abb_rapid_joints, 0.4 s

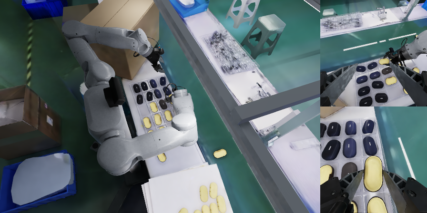R joints -2 -92 -35 -70 89 23 12, 398 205 43, 6 53 -85, 99 -12 0, 45. L joints 33 19 -38 -133 -118 51 19, 355 305 279, 55 -15 -82, -25 -97 1, 83. Camera 96 -401 1087, 16 48 -86, 95 -32 0
T_ROB_R: MoveAbsJ [-2.2,-92.2,-35.3,-70.2,88.9,23.2,12.4], vmax, fine, tool0;
T_ROB_R: g_MoveTo 45.3;
T_ROB_L: MoveAbsJ [33.0,19.0,-37.7,-132.7,-117.6,51.0,19.1], vmax, fine, tool0;
T_ROB_L: g_MoveTo 82.6;

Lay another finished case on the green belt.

T_ROB_R: MoveAbsJ [-0.8,-91.4,-34.6,-71.5,89.4,23.8,12.2], vmax, fine, tool0;
T_ROB_R: g_MoveTo 36.9;
